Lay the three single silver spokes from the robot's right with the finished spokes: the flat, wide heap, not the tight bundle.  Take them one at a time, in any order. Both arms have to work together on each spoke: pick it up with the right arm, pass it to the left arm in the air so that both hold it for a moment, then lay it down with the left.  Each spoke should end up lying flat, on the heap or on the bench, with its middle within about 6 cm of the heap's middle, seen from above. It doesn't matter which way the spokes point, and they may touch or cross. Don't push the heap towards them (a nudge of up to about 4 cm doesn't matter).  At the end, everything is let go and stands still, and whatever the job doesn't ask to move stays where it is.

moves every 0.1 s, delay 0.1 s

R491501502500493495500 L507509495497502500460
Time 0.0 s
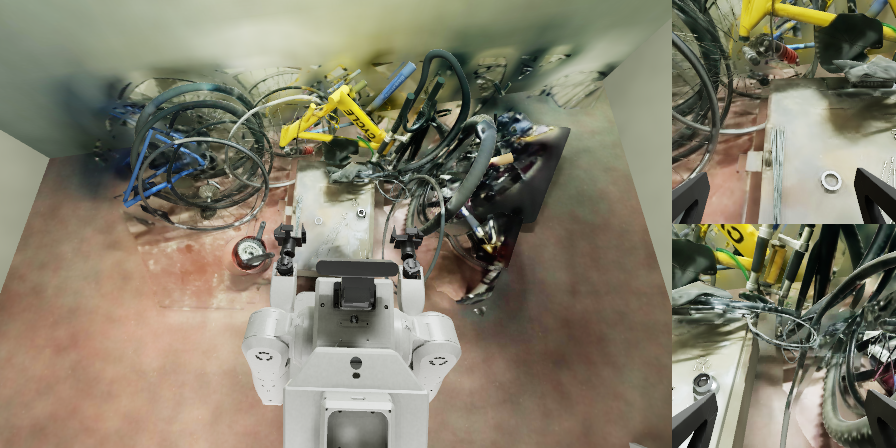C572 R587822350504536593600500496089e574810191 L462820353505537593600502494089e460809194

R484502504500486490500 L516518491495504501460
R480503506500482487500 L520524487493505501460
R484502508501483487500 L520525487493505501472
R483502508501483487460 L517525488493505502488
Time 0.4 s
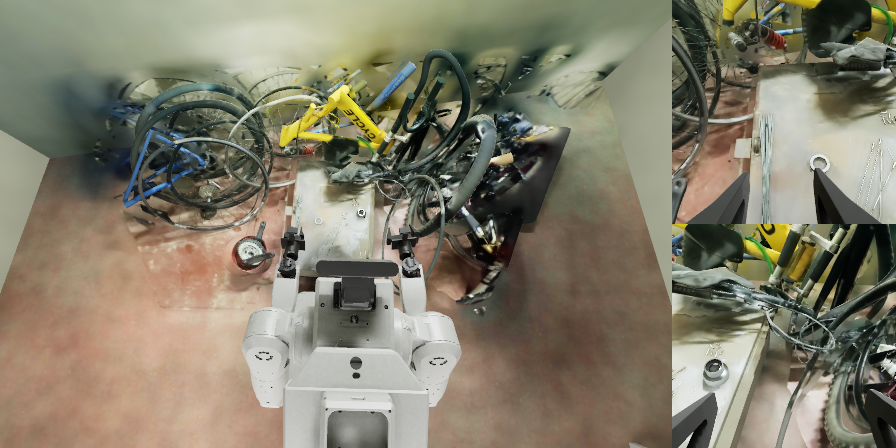C572 R580824351492538592599489513089e585809192 L467826349509543590599502489035e459808192

R481504506501483487460 L518524488494506502500
R483504506501483487460 L518524488494505502500
R483505507501483487466 L518525487493505501500
R484505507501483487481 L519525487493505501500
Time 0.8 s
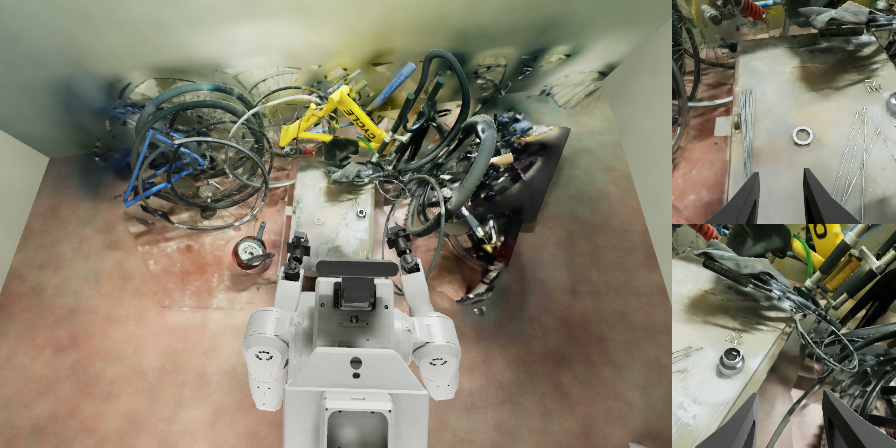C572 R572827354477540589590474535032e600809198 L474835344514550585598502482027e456807190

R484504507501483487494 L518524488493505502500
R484505507501483487500 L518525488493505502500
R485505508501483487500 L518524488494505501500
R486505508501483487500 L518524488494505501500
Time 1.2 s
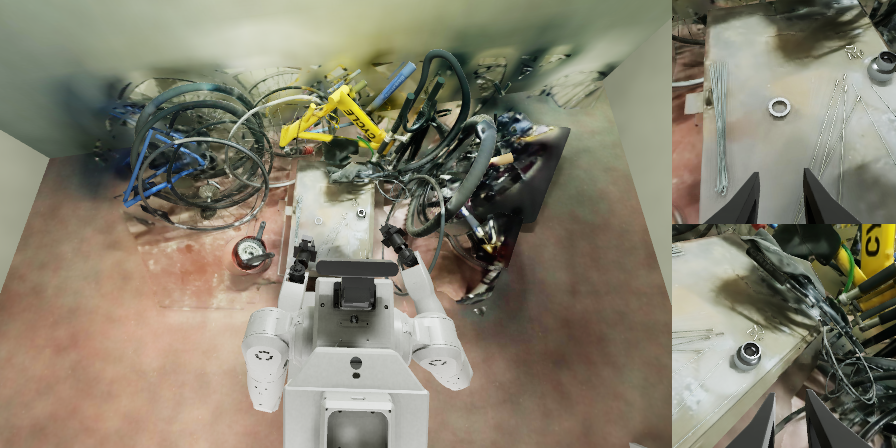C572 R563830356464546581574461555018e614807207 L481844339519558579597502475027e455806189

R486505508501483487500 L518525487493505502500
R487506508502483487500 L518525487493506502500
R487506508502483487500 L518523488494506502500
R488506508501483487500 L517523489494505502500
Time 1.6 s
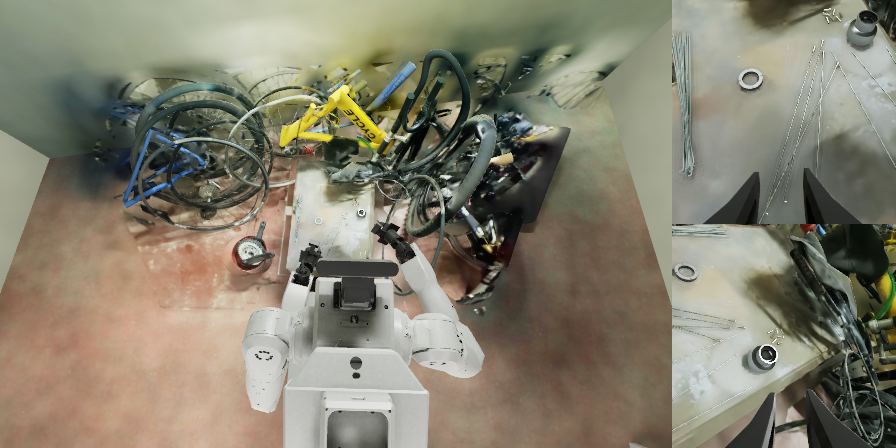C572 R556834358453553571552451570018e624805220 L488854333524566571595501468027e453806189

R488506509501483487500 L518523489494505501500
R488505510502483488500 L511514495496503501500
R489506509502483488500 L503505500
R489507508501483487500 L501500503
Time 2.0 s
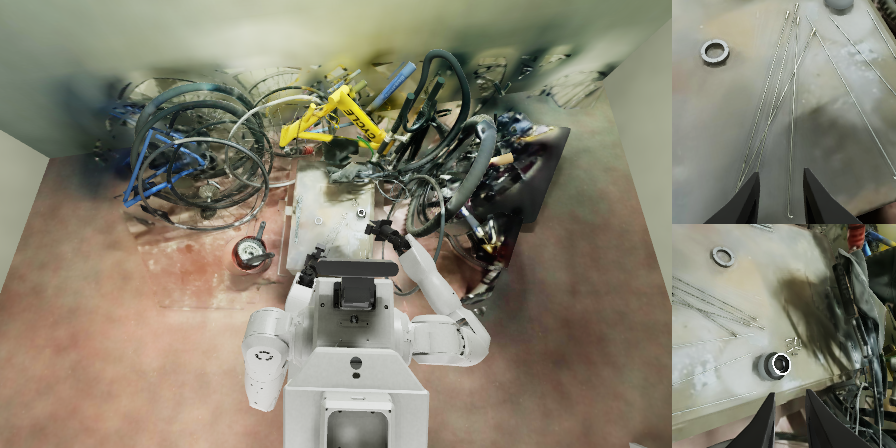C572 R549838360447561558525445580018e631803233 L494861329527571565593499463027e452806189

R489507509501483487500 L500499503
R490505510502484488500 L501499502
R490505510502484488500
R490508508502483488500
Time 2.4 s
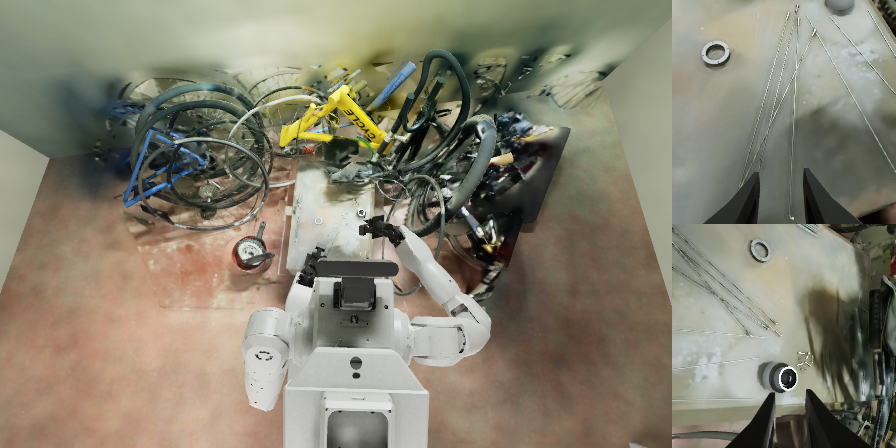C572 R543842361445570545496444583018e633801246 L494861329527571565593499463027e452806190

R489508509502483488500
R491508510501484488500
R490507509501484489500
R488507509502484489500
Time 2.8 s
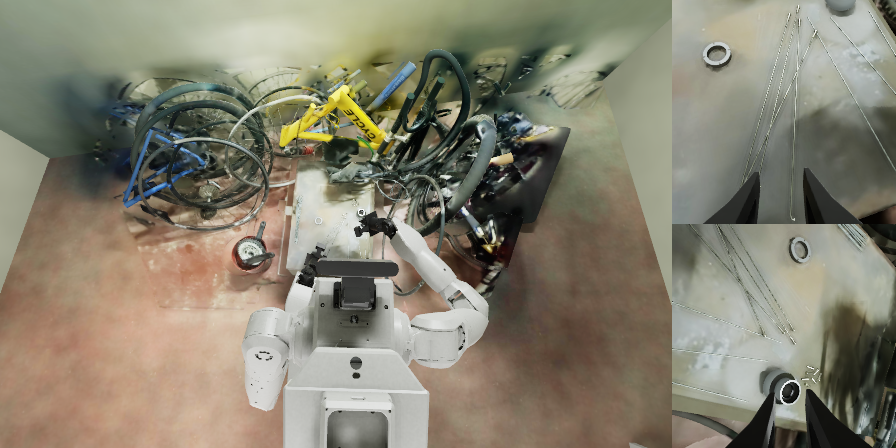C572 R539847363448579532468448579018e632799258 L494860329527571565593500463027e452806190

R489508508502483488500
R489509507501483488500
R490508508501484489500
R491508509501484489500
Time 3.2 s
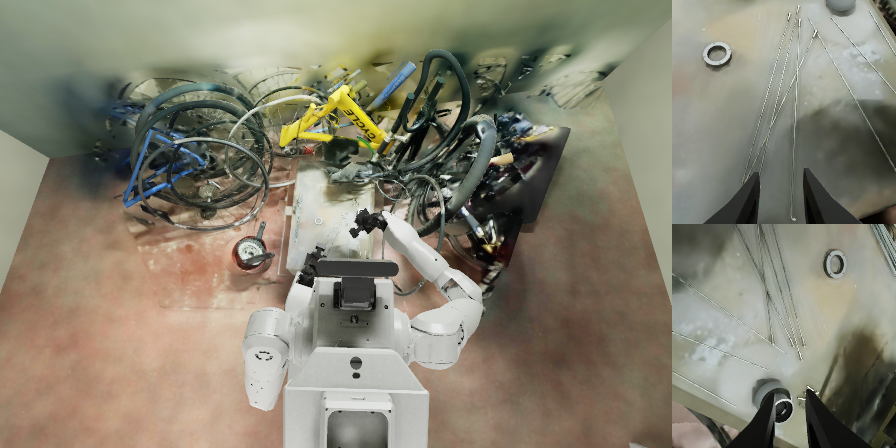C572 R534852364455587520442455568018e628798270 L494860329526571565593500463027e452806190

R491509507501483489500
R491510507501483488500
R491510507501484488500
R491510507501484489500
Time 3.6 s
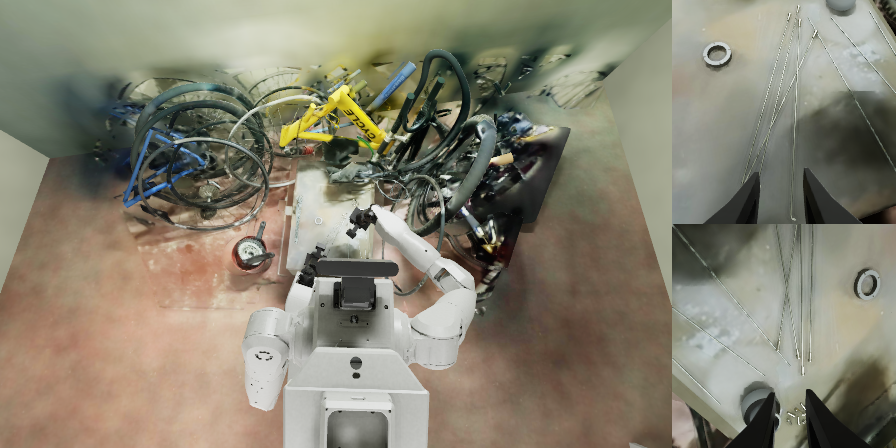C572 R530857365466594510422466552018e622797280 L494860329526571565593500463027e452806190

R491510506501483489500
R494511506501483488500
R494511506501483488500
R494510506501483489500
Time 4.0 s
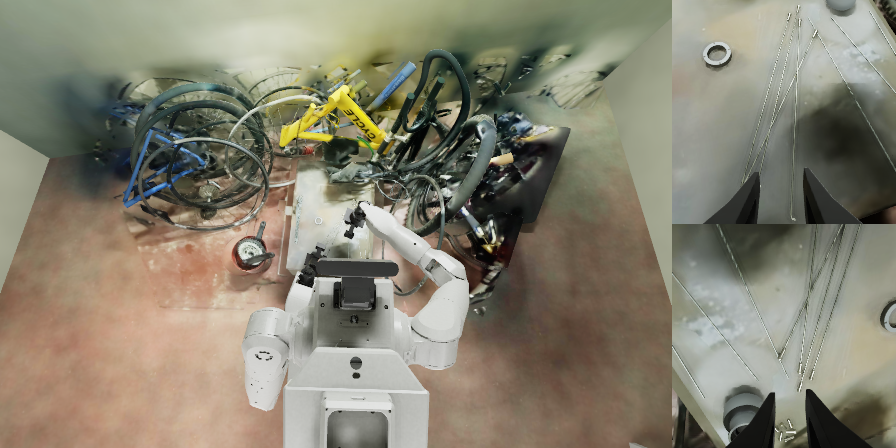C572 R527863366480598503407480532018e615796289 L494861329526571565593500463027e452806190

R494510505501484489500
R497511505501484488500
R498512504501484488500
R498506503501490493500
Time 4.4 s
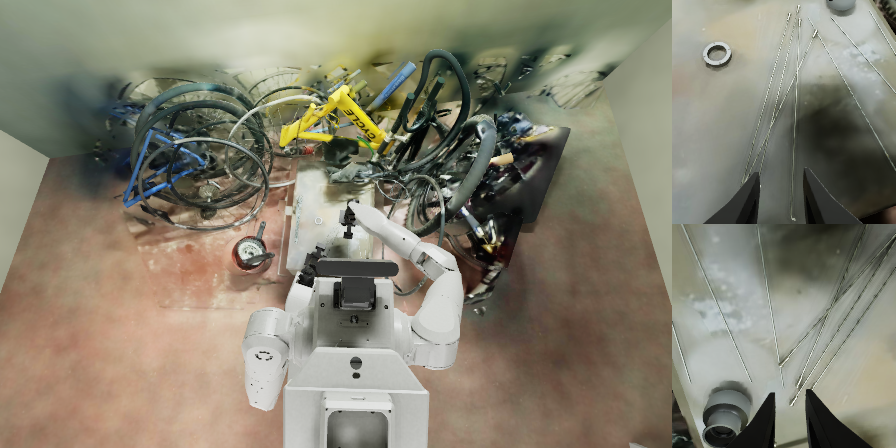C572 R525868367495600499401495510018e608795295 L494861329526571565593500463027e452806190

R499505503501496498500
R501507501
R504509502e502495505
R503508500e502494506
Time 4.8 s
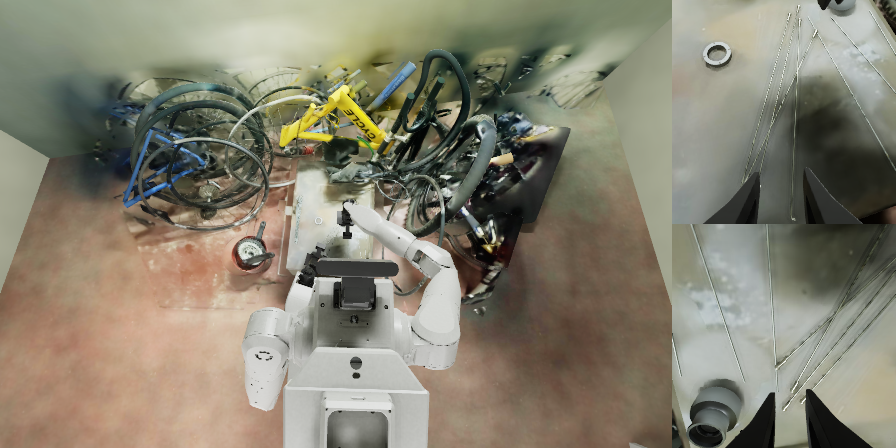C572 R524871368499600500400499503018e605795298 L494861329526571565593500463027e453806190

R503505502 Le505500498
R503504504 Le506500498
R503506503
R503505501
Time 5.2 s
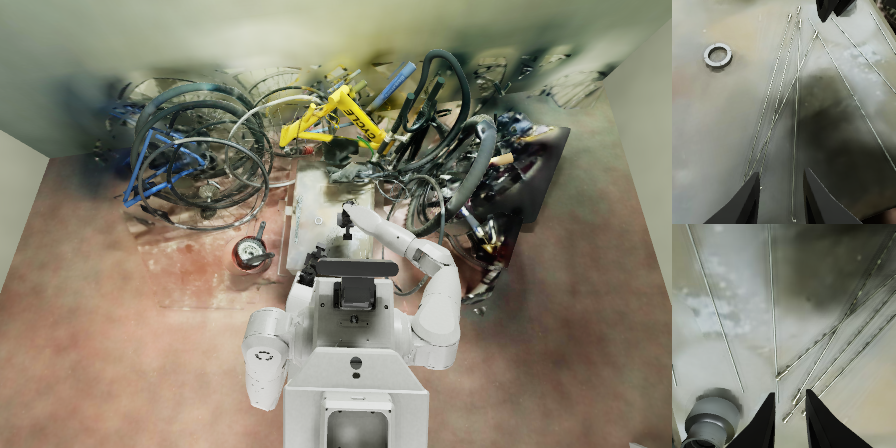C572 R525874367499600499400499503018e605793299 L494860330526571565593500463027e454806190

R502502500
Re502497503
Re502497503
hold
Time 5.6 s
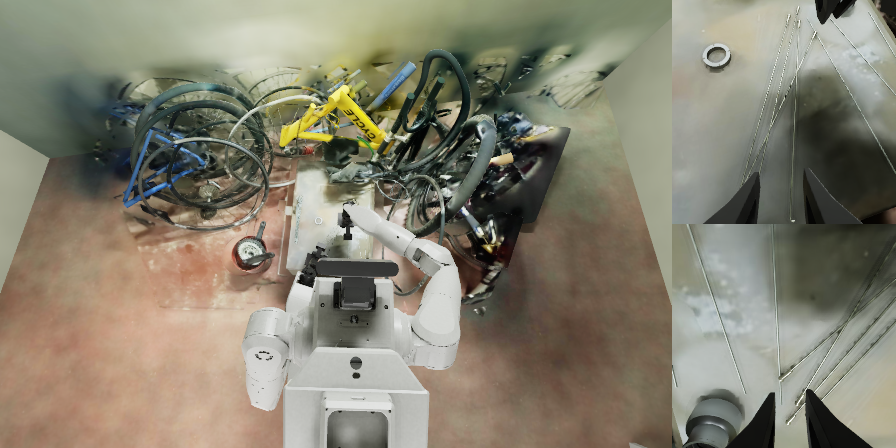C572 R525875367500600500400500503018e605793299 L494860330526571565593500463027e454806190

R501499501
hold
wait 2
R502513499
R503523498
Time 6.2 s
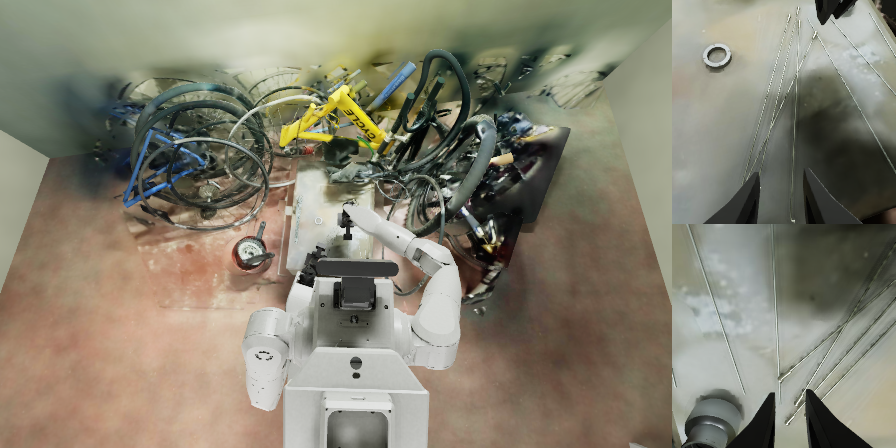C572 R525875368499600500400499503018e605793299 L494860330526571565593500463027e454806190

R505526496
R503523494
R499519495
R498514497
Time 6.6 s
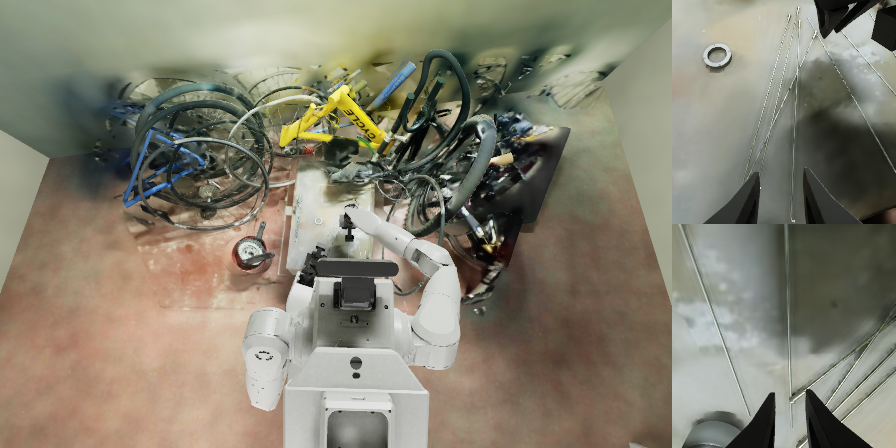C572 R527883368500600501400500503018e604794299 L494860330526571565593500463027e454806190

R499511497e497498504
R500510497e498497505
R500509499
R499506503
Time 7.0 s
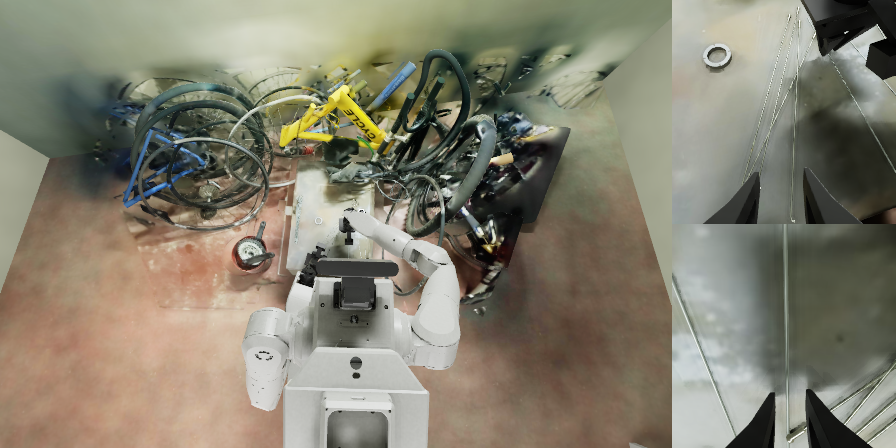C572 R527889365500600500400500502018e603794299 L494860330526571565593500463027e454806190

R498506503
R497505501
R498503500
R499502500
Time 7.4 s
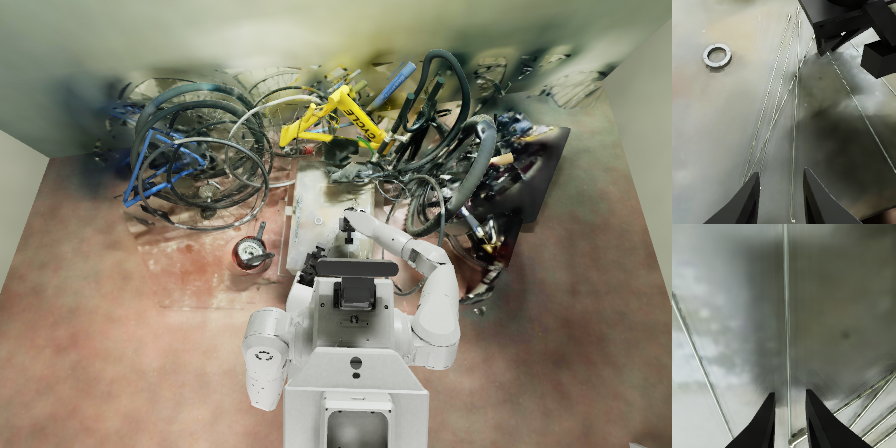C572 R527890366500600500400500503018e602795299 L494860330526571565593500463027e454806190

R499502500
R498502501
R498501501
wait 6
R499503501
R499504500
R499504500
R500503500
R500500500
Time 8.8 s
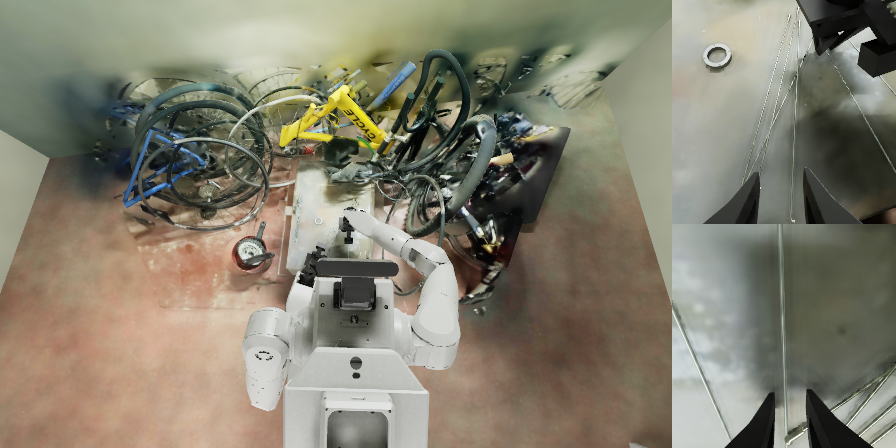C572 R526890367499600500400499503019e601794299 L494860330526571565593500463027e454806190

R500500500
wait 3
R500501500
R500501500500500500495
R500501500500500500495
R500501500500500501493
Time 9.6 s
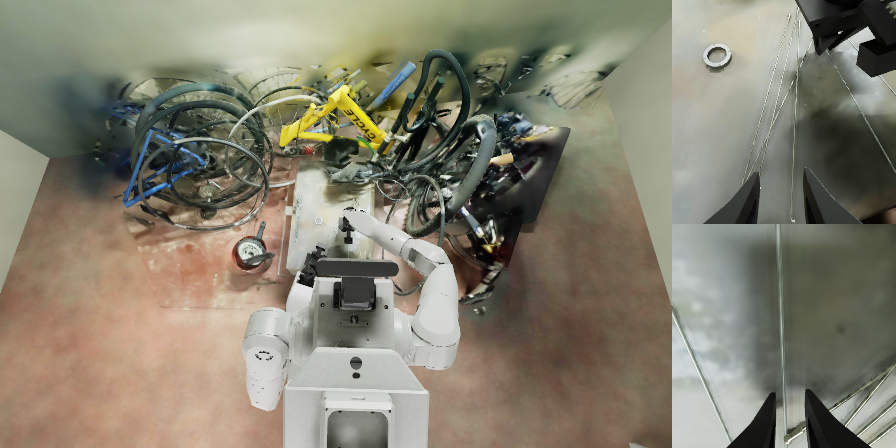C572 R527890367500600500400500503016e601794300 L494860330526571565593500463027e454806190

R499501500500500501495
R498501500500500501495
R498500499500500501495
R497500499500500501495
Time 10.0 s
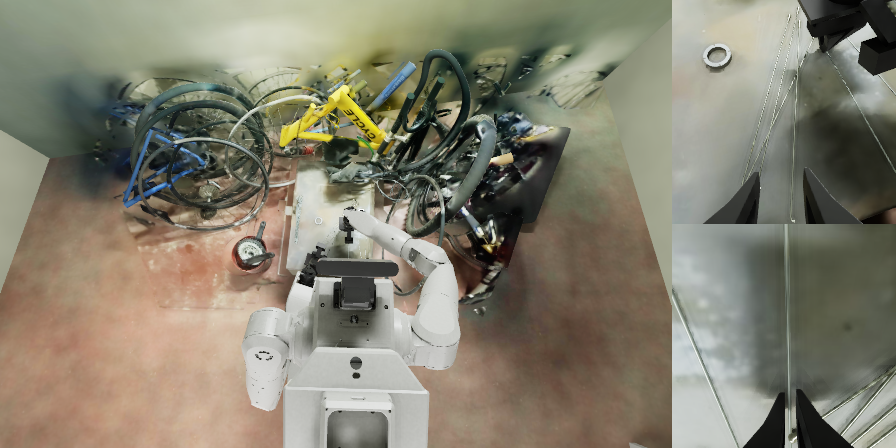C572 R527890368500600500400500503005e601794300 L494860330526571565593500463027e454806190

R498501498
R502501498
R502500498
R507499499500500499506 L505502499
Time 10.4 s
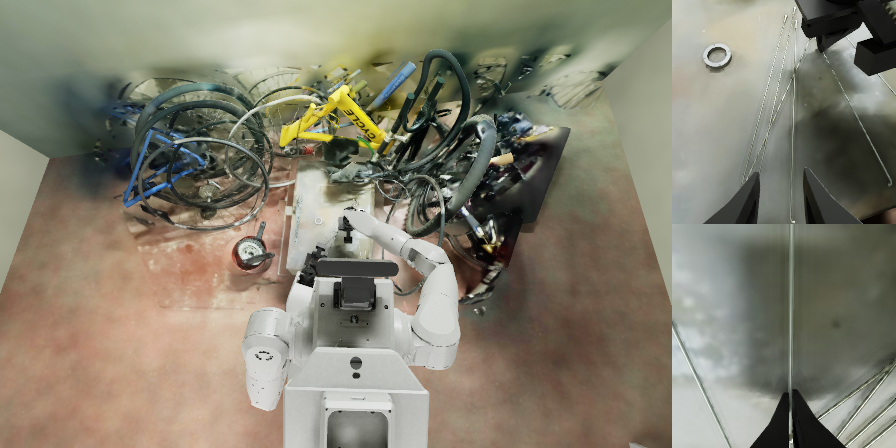C572 R526890368498600501400498503002e601794300 L494860330526571565593500463027e454806190

R512498499 L510504498
R512483500 L511505498
R512470501 L513504497
R507472502 L508503498
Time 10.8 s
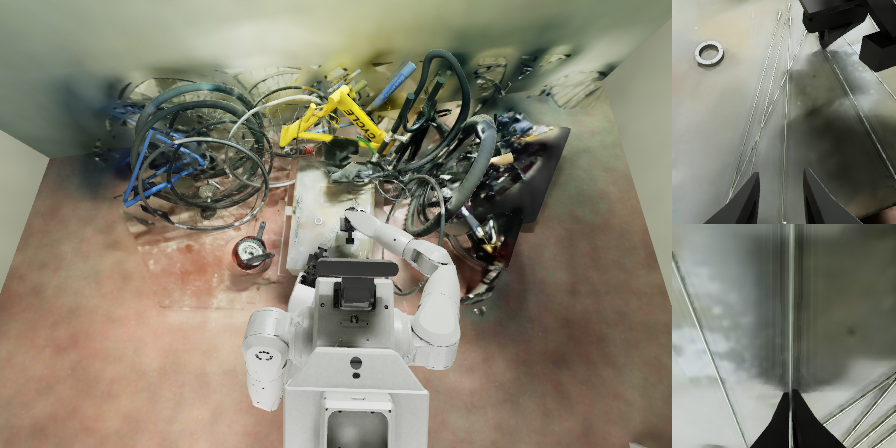C572 R529887366500600500400500503002e604794299 L497862329526571565593500463027e456806189

R500474506500505501500 L508503499501501500500
R497476506500509500500e504494505 L508503499
R493477504501510501500e502496504 L507503498
R494483505501506501500 L504502499
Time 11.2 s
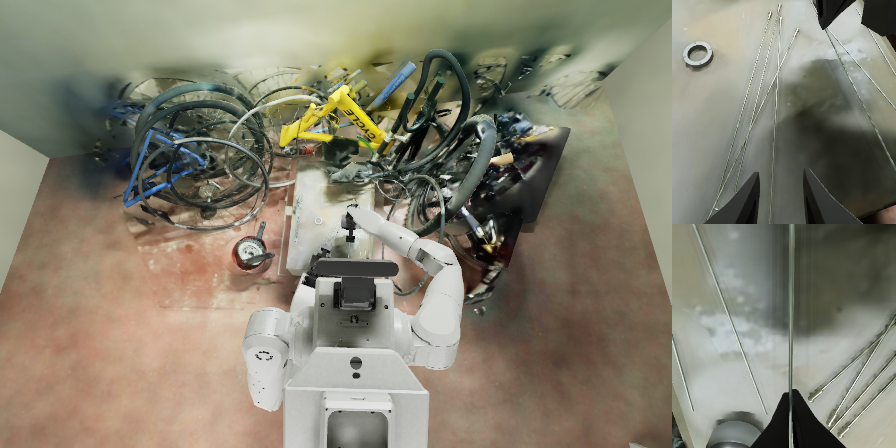C572 R529878366500600499401500511002e608792299 L500863328527571565592500462027e457806189

R495489504500508500500 L506502499
R495491504500511500500 L508503498
R493492503500511500500 L510503498
R493495500500506501500 L506501499
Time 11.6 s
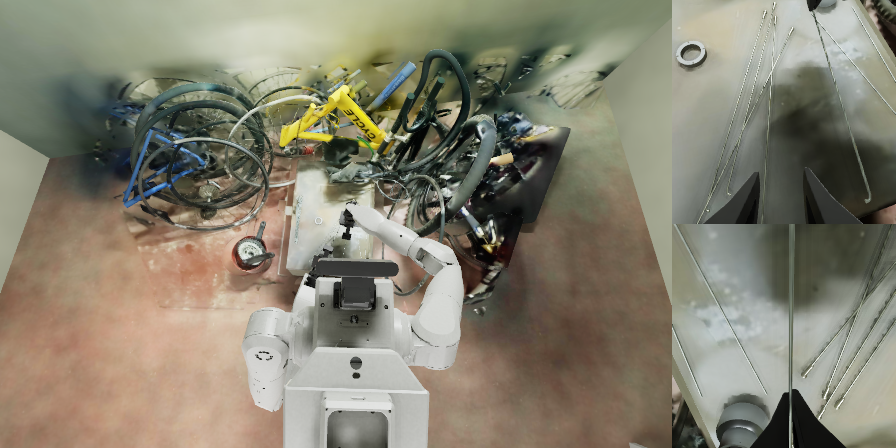C572 R528874368500600500403500523002e607792300 L502864328527571565592500462027e458806189

R493496499500506501500 L505502499
R493495501500509501500 L505502499
R493494502500510500500 L508503499
R492494502499509500500 L508502499500501500500
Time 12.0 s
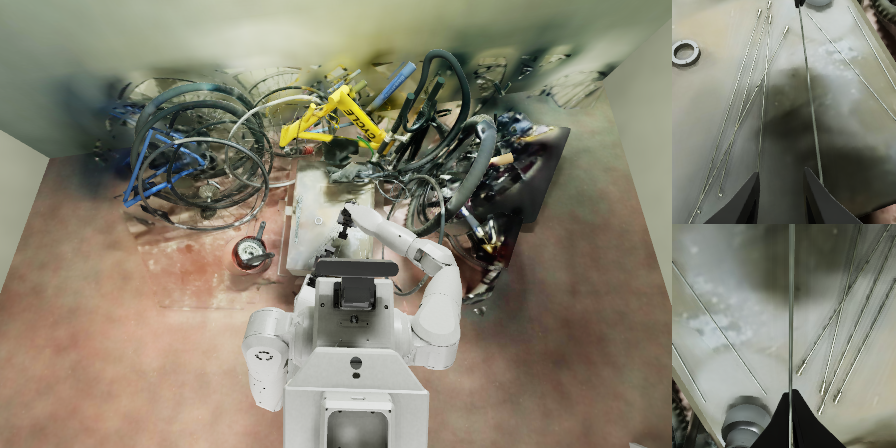C572 R526873368500600501406500534002e606793299 L504864327527571565592500462027e459806189

R494496500499505501500 L504501499
R497498501 Le504500500
Le505500500
R501499501
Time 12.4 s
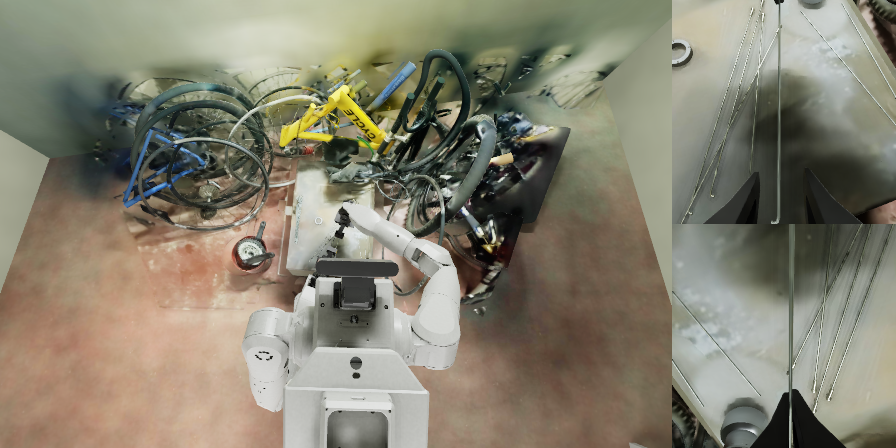C572 R523872368500600500408500539002e604794299 L506865327527571565592501461027e460806189

R500498502
R501498502
R501498502
R501499501
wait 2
